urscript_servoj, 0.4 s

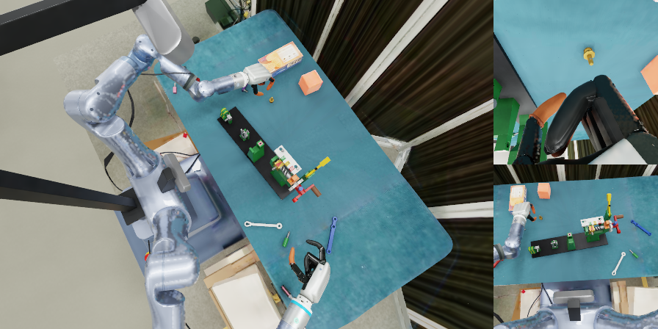R joints -28 -78 102 -91 146 50 -201, 302 -358 301, 10 100 0, 100 -10 0, 41, tips -39 90 119, -59 124 141, -43 77 79, -57 76 66, -73 78 56. L joints -47 -88 -37 -85 12 52 62, 538 214 107, 18 -54 -82, 98 16 11, 23, tips 13 95 118, 35 121 141, 30 83 80, 44 81 69, 59 84 56. Camera 197 -224 1051, 12 20 -97, 87 -50 0
servoj([-0.4953, -1.3605, 1.7737, -1.5948, 2.5461, 0.8712, -3.5066]) # right
rq_move(151) # right
set_thumb([-0.039, 0.090, 0.119]) # right
set_index([-0.059, 0.124, 0.141]) # right
set_middle([-0.043, 0.077, 0.079]) # right
set_ring([-0.057, 0.076, 0.066]) # right
set_little([-0.073, 0.078, 0.056]) # right
servoj([-0.8233, -1.5307, -0.6412, -1.4823, 0.2174, 0.9147, 1.0853]) # left
rq_move(198) # left
set_thumb([0.013, 0.095, 0.118]) # left
set_index([0.035, 0.121, 0.141]) # left
set_middle([0.030, 0.083, 0.080]) # left
set_ring([0.044, 0.081, 0.069]) # left
set_little([0.059, 0.084, 0.056]) # left

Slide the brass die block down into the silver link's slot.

rq_move(148) # right
set_thumb([-0.039, 0.091, 0.118]) # right
set_index([-0.059, 0.123, 0.141]) # right
servoj([-0.8771, -1.6309, -0.6773, -1.1415, 0.0877, 0.6674, 1.0318]) # left
rq_move(204) # left
set_thumb([0.013, 0.094, 0.119]) # left
